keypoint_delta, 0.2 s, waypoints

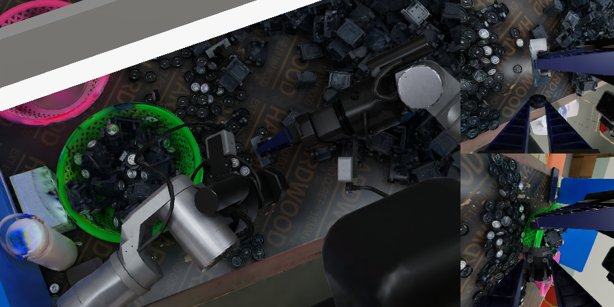R 62 1060 309, -81 50 -31, -42 -86 -28, 40. L 73 1064 250, 43 80 41, 82 -54 21, 23. Camera 1211, 0 96 28, 100 0 0

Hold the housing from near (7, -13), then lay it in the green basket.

R500501500489478493510521507 L498501507486506502518488507
